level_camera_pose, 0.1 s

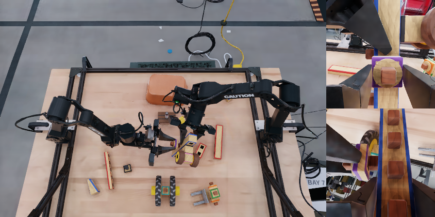R 78 860 235, -29 58 -76, 95 29 -14, 31. L 27 875 234, 99 5 -11, -10 -13 -99, 31. Camera 1021, -1 91 41, 100 1 0
R520715309471558424595529486031 L507719308599505489490487401031

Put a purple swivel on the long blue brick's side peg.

R519715309470558424594530486000 L508719308599505489490487401000
